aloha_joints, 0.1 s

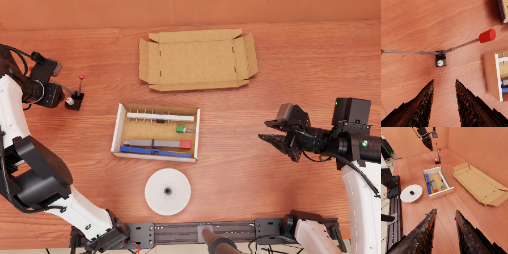R joints -12 63 55 -60 -57 -62, 241 -160 246, 40 76 -51, 88 -47 -1, 32. L joints 29 114 101 -62 13 46, 403 431 156, 32 -8 -94, -31 -95 -3, 38. Camera 38 30 885, 33 0 -95, -3 -100 -1
[0.507, 1.987, 1.756, -1.083, 0.226, 0.795, 0.41, -0.212, 1.096, 0.958, -1.051, -0.999, -1.090, 0.35]

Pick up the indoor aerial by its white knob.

[0.521, 2.074, 1.704, -0.933, 0.250, 0.682, 0.44, -0.212, 1.096, 0.958, -1.051, -0.999, -1.090, 0.35]
